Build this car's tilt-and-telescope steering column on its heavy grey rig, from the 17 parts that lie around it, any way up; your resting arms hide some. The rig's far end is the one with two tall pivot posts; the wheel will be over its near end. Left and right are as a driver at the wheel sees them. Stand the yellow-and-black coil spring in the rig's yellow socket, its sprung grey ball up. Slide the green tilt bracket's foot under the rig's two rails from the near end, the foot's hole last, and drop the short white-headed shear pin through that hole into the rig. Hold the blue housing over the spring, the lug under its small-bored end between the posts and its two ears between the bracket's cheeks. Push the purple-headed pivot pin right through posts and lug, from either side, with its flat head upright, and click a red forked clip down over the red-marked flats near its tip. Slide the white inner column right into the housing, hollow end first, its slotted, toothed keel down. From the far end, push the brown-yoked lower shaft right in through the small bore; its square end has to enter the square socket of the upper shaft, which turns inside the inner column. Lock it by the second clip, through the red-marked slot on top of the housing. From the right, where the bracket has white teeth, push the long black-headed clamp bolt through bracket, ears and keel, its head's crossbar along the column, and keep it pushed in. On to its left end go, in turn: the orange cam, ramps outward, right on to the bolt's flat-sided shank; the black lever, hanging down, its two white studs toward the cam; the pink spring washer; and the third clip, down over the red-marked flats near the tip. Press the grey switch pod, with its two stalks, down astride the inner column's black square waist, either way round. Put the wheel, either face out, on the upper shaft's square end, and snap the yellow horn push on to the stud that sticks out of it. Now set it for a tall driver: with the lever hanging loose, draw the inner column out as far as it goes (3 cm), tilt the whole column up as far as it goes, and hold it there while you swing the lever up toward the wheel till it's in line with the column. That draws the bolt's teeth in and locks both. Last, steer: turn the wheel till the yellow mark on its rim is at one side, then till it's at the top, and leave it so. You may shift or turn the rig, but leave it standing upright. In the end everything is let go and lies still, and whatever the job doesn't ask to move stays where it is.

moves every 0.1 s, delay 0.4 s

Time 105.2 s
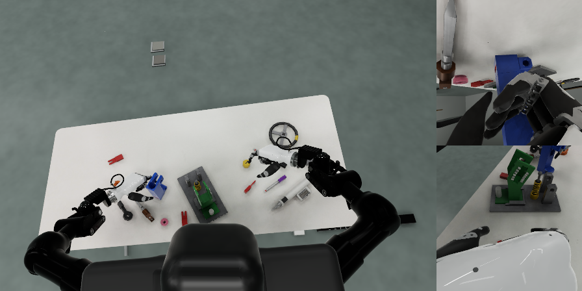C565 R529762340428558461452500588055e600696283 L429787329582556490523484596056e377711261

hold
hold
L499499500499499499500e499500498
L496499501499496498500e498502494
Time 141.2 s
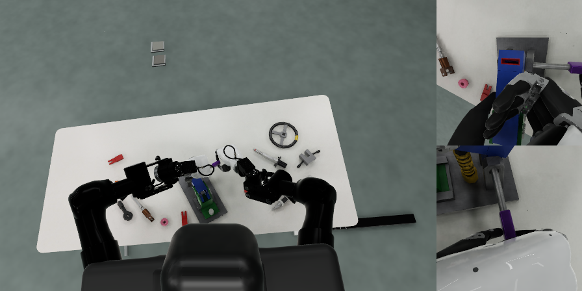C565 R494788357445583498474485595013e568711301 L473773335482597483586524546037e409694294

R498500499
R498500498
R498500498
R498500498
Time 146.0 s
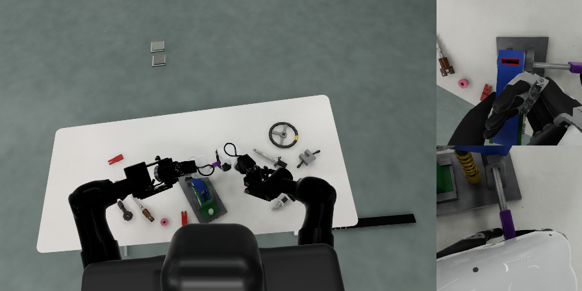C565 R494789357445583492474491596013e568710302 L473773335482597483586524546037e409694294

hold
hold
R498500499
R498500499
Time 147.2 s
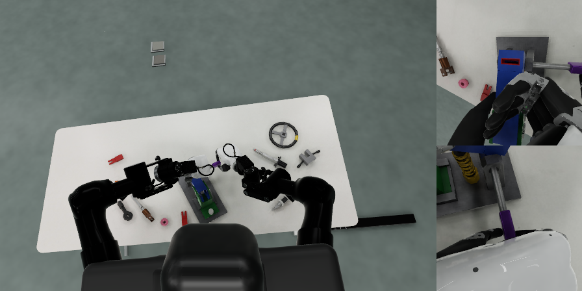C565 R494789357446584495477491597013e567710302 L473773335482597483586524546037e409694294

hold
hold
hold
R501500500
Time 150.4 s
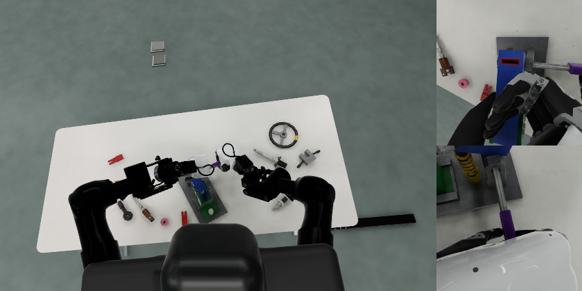C565 R494788356448585494476492597013e567709302 L473773335482597483586524546037e409694294

R498500499
R498500499
R498499498500500499491
R497498497
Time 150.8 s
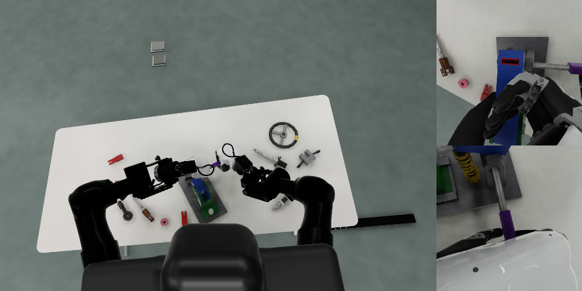C565 R494788356448585494476492597013e567709302 L473773335482597483586524546037e409694294

R497499497500501499491
R497500497
R496501497500501501491
R495501497499500502491
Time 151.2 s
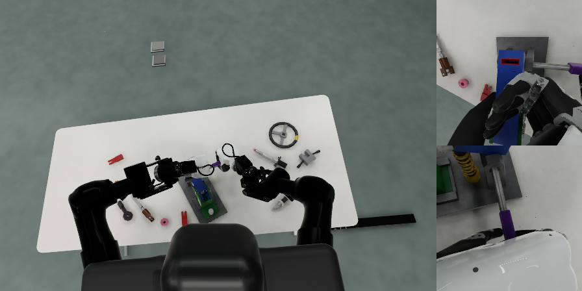C565 R494788356448585494476492597013e567709302 L473773335482597483586524546037e409694294

R494501497
R500500500500500500491
hold
hold
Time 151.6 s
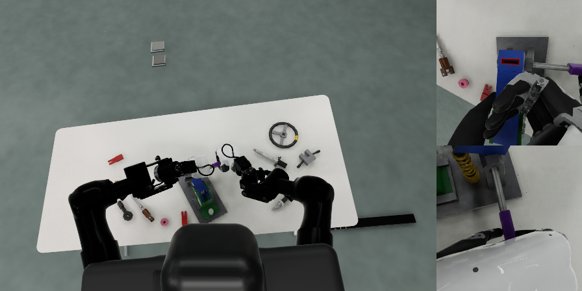C565 R495788356448585495478492597013e567709302 L473773335482597483586524546037e409694294

hold
R501500500
R502500501
R503500502
R505500503
R504501503
R504501503
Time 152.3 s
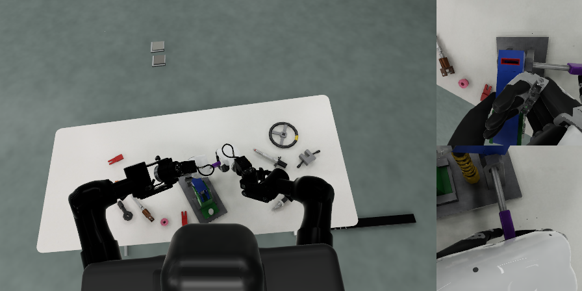C565 R495788356448585495478492597013e567709302 L473773335482597483586524546037e409694294

R504501502
R504501502
R503501502
R503501502
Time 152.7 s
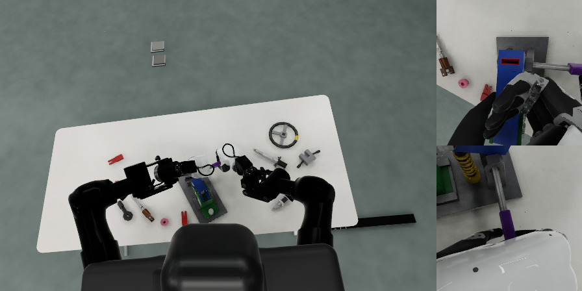C565 R495788356447585495477492597013e567709302 L473773335482597483586524546037e409694294

R503500502
R503500502
R500500502499498500491
R497500502498495500491
R495499500499494500491
R493498499499494500491
R491498498498494501491
R490498496499496501491
R490498494
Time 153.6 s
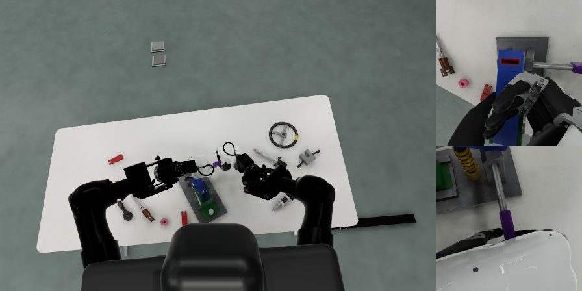C565 R495789358448585491473494596013e567709302 L473773335482597483586524546037e409694294

R489498494
R489499494
R487499492
R500500500500500500491
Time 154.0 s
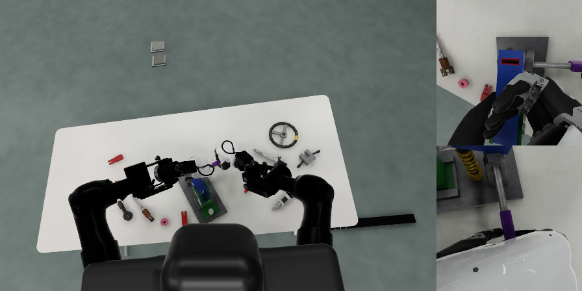C565 R494789357449585488469495595013e566709303 L473773335482597483586524546037e409694294

hold
R498500499
R498500499
R498500499
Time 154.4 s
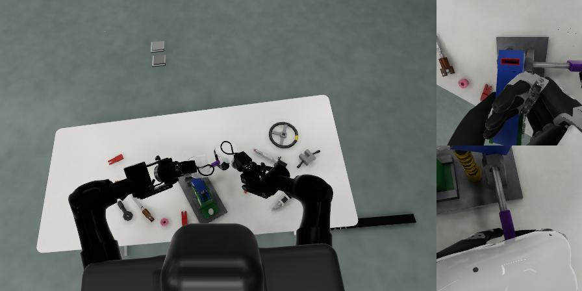C565 R494789357450586489470495595013e566709303 L473773335482597483586524546037e409694294

R498500498
R497499498500500499491
R497498497
R497499497501501500491
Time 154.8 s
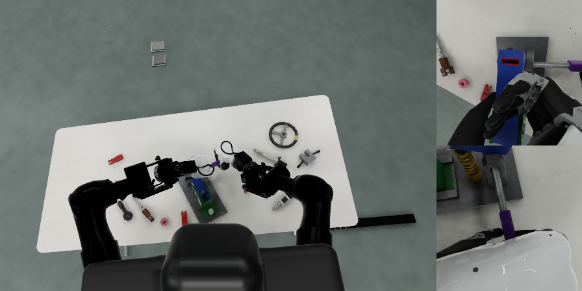C565 R494789357449586489470495595013e565709303 L473773335482597483586524546037e409694294

R497499496
R496500497499500501491
R495501497
R494500497499499502491
R493500497
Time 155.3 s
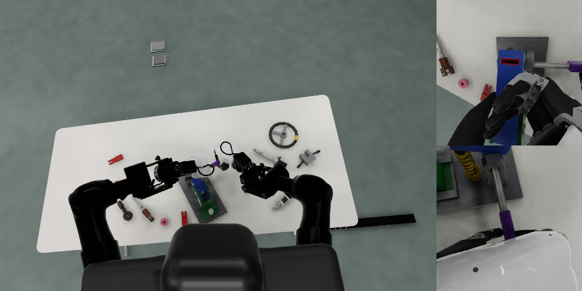C565 R494789357450586491472494596013e565709303 L473773335482597483586524546037e409694294

R493499497500498501491
R500500500500500500491
hold
hold
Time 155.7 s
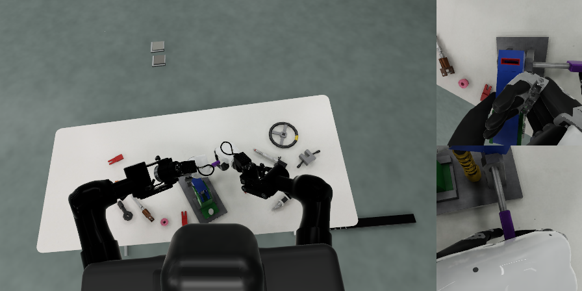C565 R494789357450586490472495596013e565709303 L473773335482597483586524546037e409694294

hold
R500500500
R502500501
R503500502
R505500503
R504500502
R504500502
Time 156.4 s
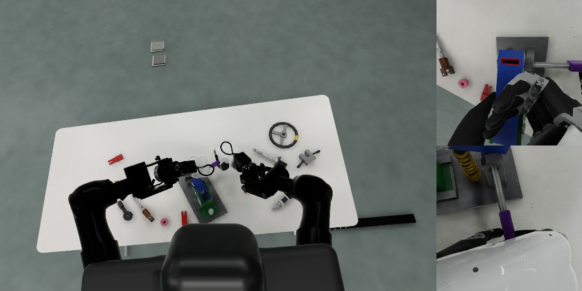C565 R494789357450586490471494596013e565709303 L473773335482597483586524546037e409694294

R504500502
R504500502
R503500502
R503500502
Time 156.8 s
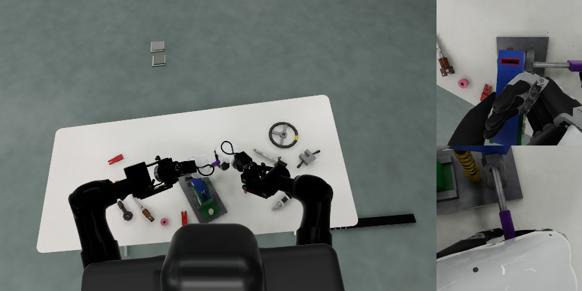C565 R494789357449585489471495596013e566709303 L473773335482597483586524546037e409694294

R504500502
R503500502
R501499500
R500498498501501499491
R500498499
R498497498500499499491
R495497496
R495497496
R494497495500499499491
R493497495
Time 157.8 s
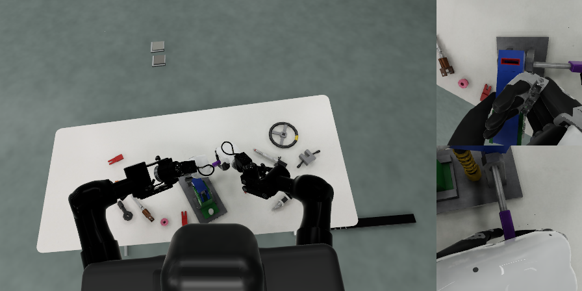C565 R495789357450586491472495596013e566708303 L473773335482597483586524546037e409694294

R490498495
R489499494
R500500500500500500491
hold
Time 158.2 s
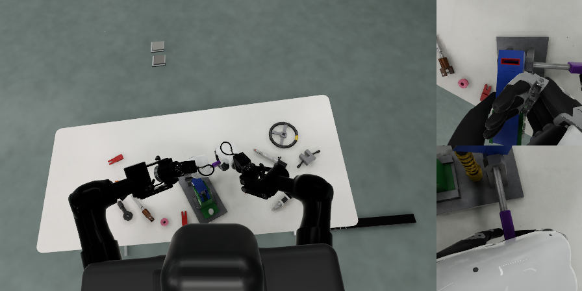C565 R494788357452587491473495596013e565708303 L473773335482597483586524546037e409694294

hold
R498500499
R498500499
R497499498500500499491
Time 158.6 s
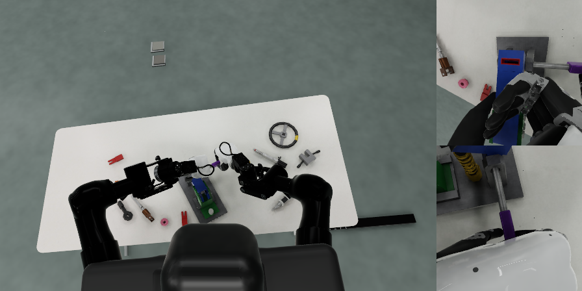C565 R494788357453588492473495596013e565708303 L473773335482597483586524546037e409694294

R497499497
R497499497501501500491
R497500497
R496500497499500501491
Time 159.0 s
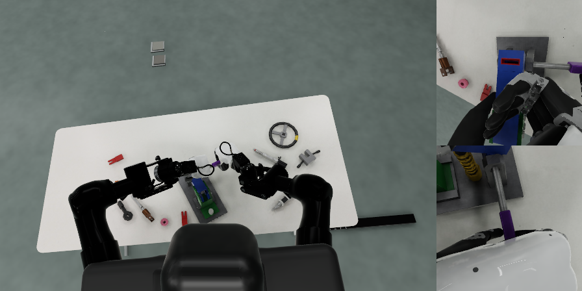C565 R494788357453588492473495596013e565708303 L473773335482597483586524546037e409694294

R495501497
R494501498
R493501498499498502491
R493499497500497501491
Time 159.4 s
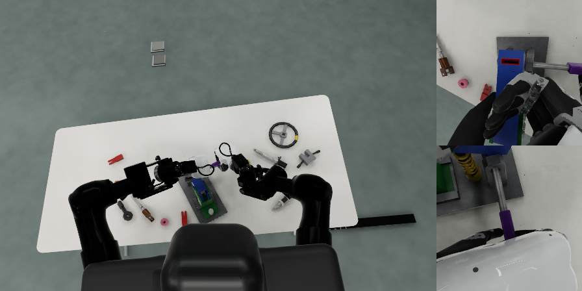C565 R494788356453588493475495597013e565708303 L473773335482597483586524546037e409694294

R500500500500500500491
hold
hold
hold
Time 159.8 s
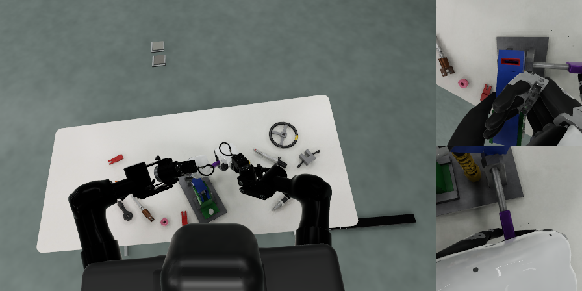C565 R494788357453588492474495596013e564708303 L473773336482597483586524546037e409694294

hold
R499499499
hold
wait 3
R499499499501500499491
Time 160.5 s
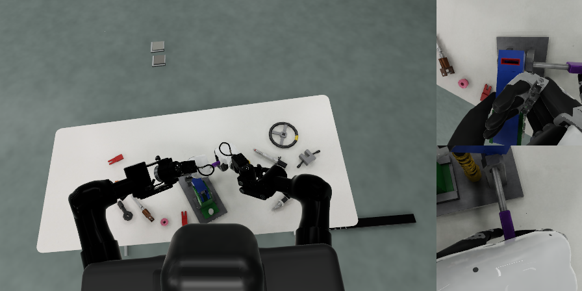C565 R494788357453588492475495597013e565708303 L473773336482597483586524546037e409694294

R499498498
R498499498
R498500498500501500491
R497501498
R496501498499500501491
R495501498499498502491
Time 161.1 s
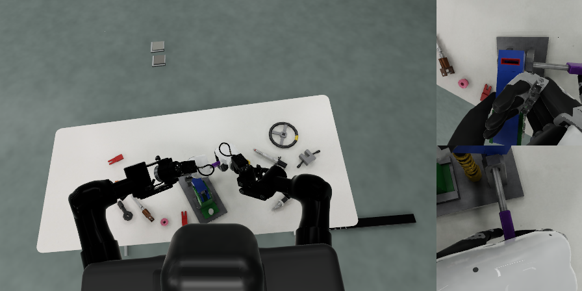C565 R494788356453588493475495597013e564708303 L473773336482597483586524546037e409694294

R494501498
R500500500500500500491
hold
hold
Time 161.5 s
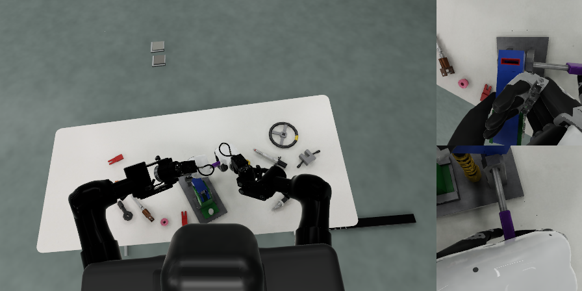C565 R494788356453588492476495597013e564708303 L473773336482597483586524546037e409694294

hold
R501500501
R502500502
R504500502
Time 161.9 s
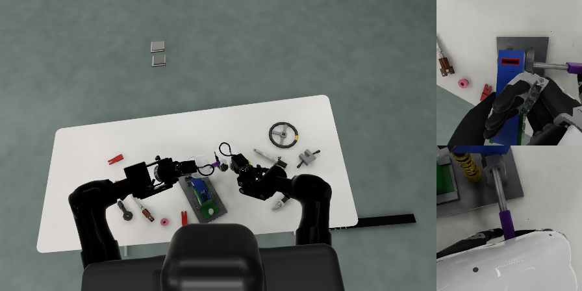C565 R494788356453588492476495597013e565708303 L473773336482597483586524546037e409694294

R505500503
R504500503
R504501502
R503501502
R503501502
R503501502
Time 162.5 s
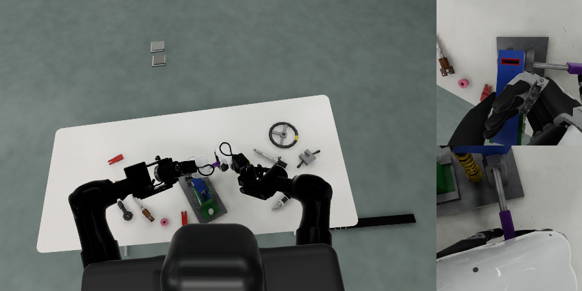C565 R494788356452588492475496597013e565708303 L473773336482597483586524546037e409694294

R503501502
R503501502
R503500502
R502500502
R502500501
R502500501
R499500500498498501491
R497501499496497503491
R495500497496497503491
R493499495497497503491
R491499495498498502491
R490499494
R488499493
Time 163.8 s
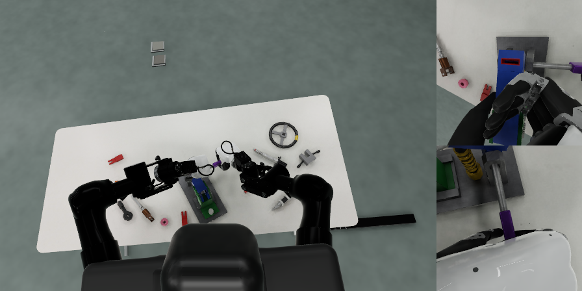C565 R495789357451587488473498596013e565708303 L473773336482597483586524546037e409694294

R486498492
R500500500500500500491
hold
R498500499
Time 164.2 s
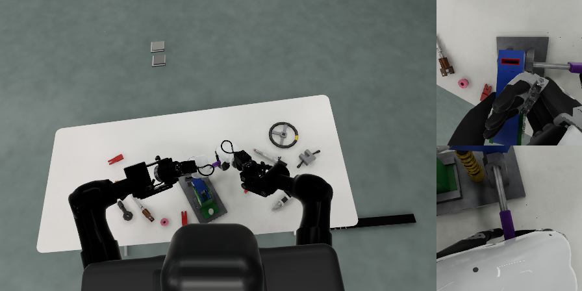C565 R495789357451586487473499596013e565708303 L473773336482597483586524546037e409694294

R498500499
R498500499
R498499498500500499491
R499498498
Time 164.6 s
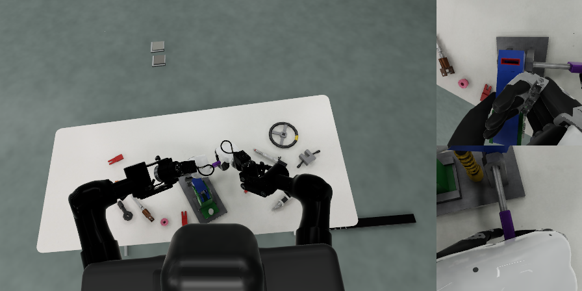C565 R494789357451586487473499596013e565708303 L473773335482597483586524546037e409694294

R498498498
R498499498
R497499498
R497499498
R497499498
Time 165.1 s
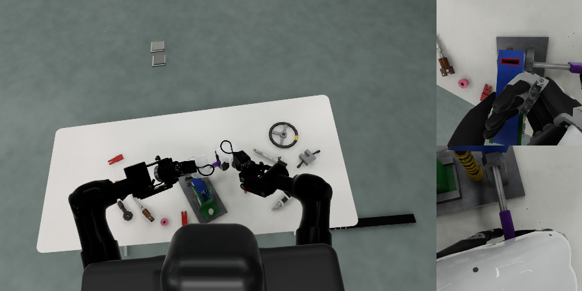C565 R495789357452587488474499597013e565708303 L473773335482597483586524546037e409694294

R497499498
R498499498
R498500498
hold
R498499499501500499491
R498499498
R498499497501501500491
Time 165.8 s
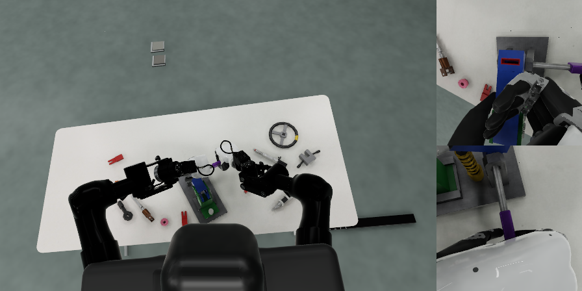C565 R495789357452587487473499596013e565708303 L473773335482597483586524546037e409694294

R498500497
R497501498499501501491
R497502498
R496501498499499502491
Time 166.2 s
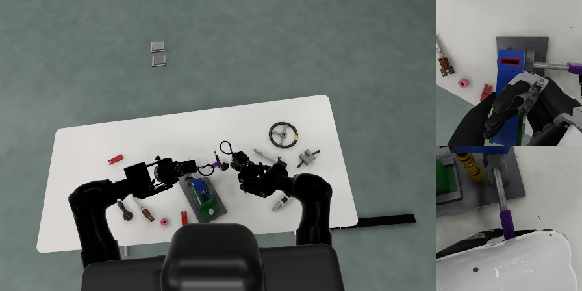C565 R494788356453587489475499597013e565707303 L473773335482597483586524546037e409694294

R495501498499498502491
R494500498500498500491
R494499498
R500500500500500500491
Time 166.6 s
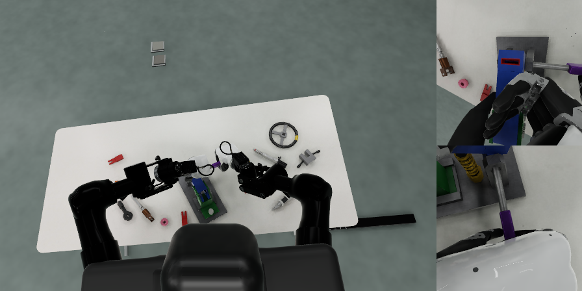C565 R494789356452587489476499597013e565708303 L473773336482597483586524546037e409694294

hold
hold
hold
R499499499500500499491
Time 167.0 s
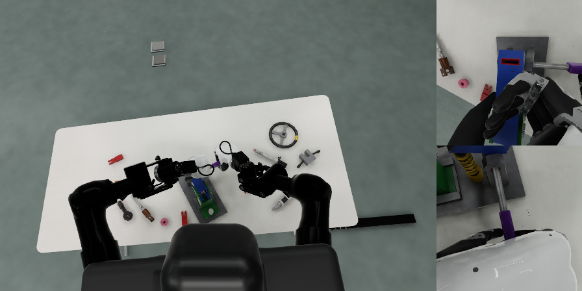C565 R494789356452587488475499597013e564708303 L473773336482597483586524546037e409694294

R498499498
R498499498501501499491
R498500497500502500491
R496501497
R496501498499500502491
R495501498499498502491
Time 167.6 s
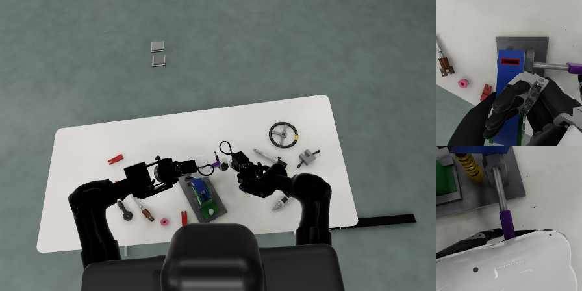C565 R494788356453588489475499597013e564707303 L473773336482597483586524546037e409694294

R500500500500500500491
R500500500
hold
hold
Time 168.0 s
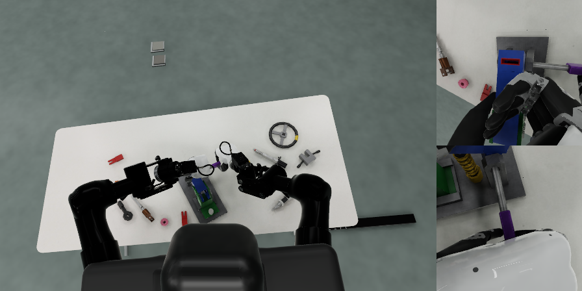C565 R494789356452587489476499597013e564708303 L473773336482597483586524546037e409694294

hold
R501500501
R502500501
R504500502
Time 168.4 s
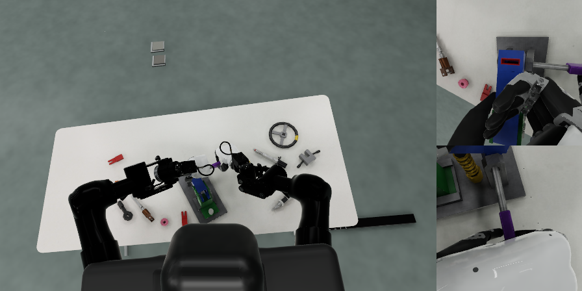C565 R494789356452587489477499597013e564708303 L473773336482597483586524546037e409694294

R505500503
R504501503
R504501503
R504500502
R504500502
R504501502
R503501502
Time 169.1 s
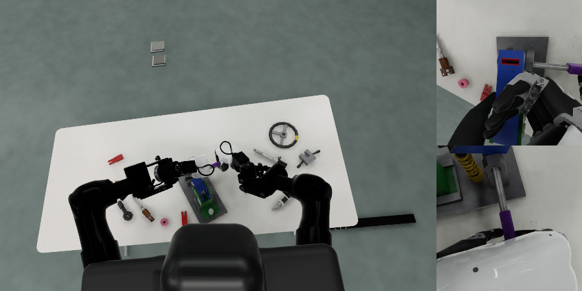C565 R494789356452587489476499597013e565708303 L473773336482597483586524546037e409694294

R503500502
R503500502
R500499502500497500491
R498498502500495499491
R496498501500495499491
R493498499500494500491
R491497498500494500491
R490498496500496500491
R489499493
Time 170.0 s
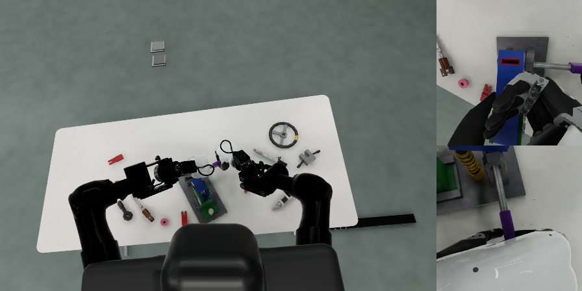C565 R495788357453587487473500596013e565707303 L473773336482597483586524546037e409694294

R489499493
R489499493
R487499492
R500500500500500500491
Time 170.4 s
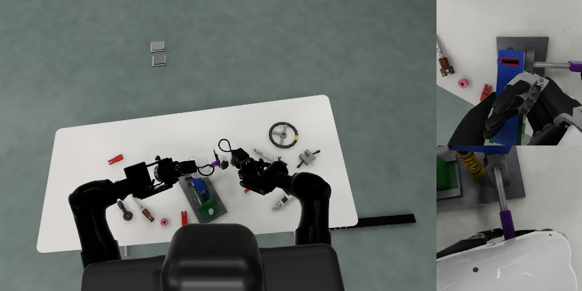C565 R494788357455588485468500595013e563707304 L473773336482597483586524546037e409694294

hold
R498500499
R497500498
R497500498
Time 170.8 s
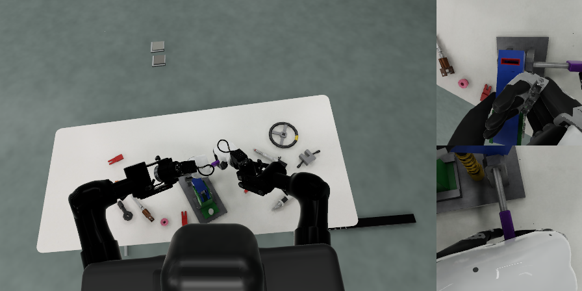C565 R494788357456589486469500595013e563707304 L473773336482597483586524546037e409694294

R497500498
R497499497
R498499498
R498500498
R498500498
R499500499
R499500499
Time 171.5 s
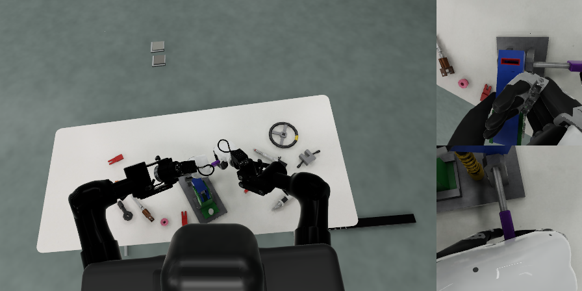C565 R494788357455588486469500595013e563707304 L473773336482597483586524546037e409694294

hold
R499499498501500499491
R498498498
R498499497500501499491
R498500497
R497501497499500501491
R496501498
R495501498
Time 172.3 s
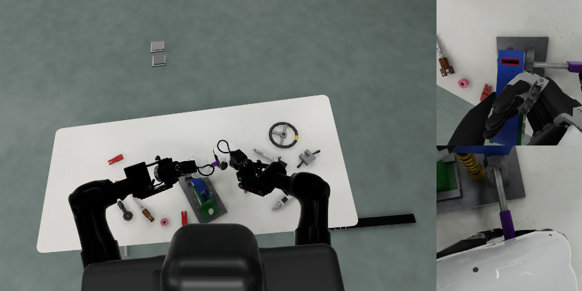C565 R494788357456589487470499596013e563706304 L473773336482597483586524546037e409694294

R494501498499498502491
R500500500500500500491
R500500500500500500491
hold
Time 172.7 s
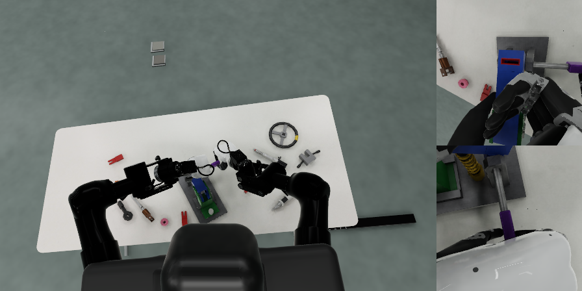C565 R494788357456589487471500596013e563706304 L473773336482597483586524546037e409694294

hold
hold
hold
R501500501
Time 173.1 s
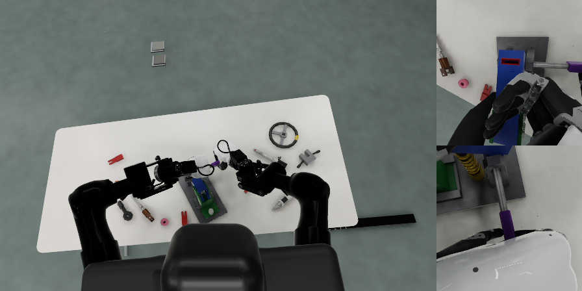C565 R494788357456589487470500596013e563707304 L473773336482597483586524546037e409694294

R502500501
R504500502
R505500503
R504500503
R504501502
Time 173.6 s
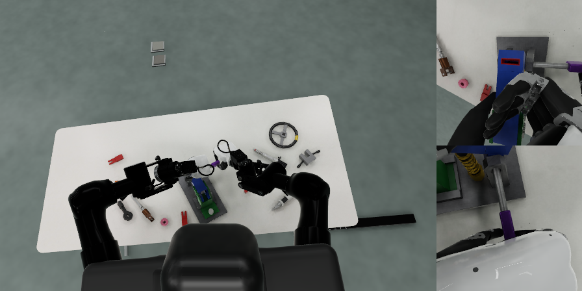C565 R494788357455588486470500595013e563707304 L473773336482597483586524546037e409694294

R503501502
R503501502
R503501502
R503501502
